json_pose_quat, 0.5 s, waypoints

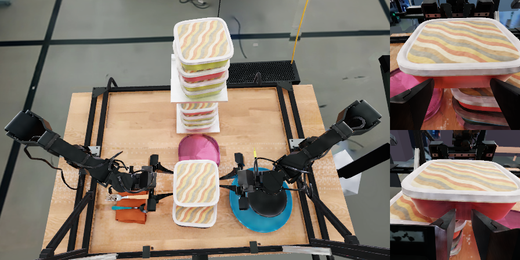R -131 -80 180, 2 95 -32, 100 -2 2, 17. L -126 87 172, -1 -95 -32, -100 3 -4, 65. Camera -256 16 968, 38 -2 -92, -4 -100 0
{"right": {"position": [-0.131, -0.080, 0.180], "rotation": [0.402, -0.576, -0.574, -0.421], "gripper": 0.017}, "left": {"position": [-0.126, 0.087, 0.172], "rotation": [0.406, 0.558, -0.592, 0.417], "gripper": 0.065}}

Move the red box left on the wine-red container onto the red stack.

{"right": {"position": [-0.161, -0.075, 0.181], "rotation": [0.400, -0.584, -0.559, -0.432]}, "left": {"position": [-0.152, 0.088, 0.178], "rotation": [0.424, 0.543, -0.593, 0.417], "gripper": 0.066}}
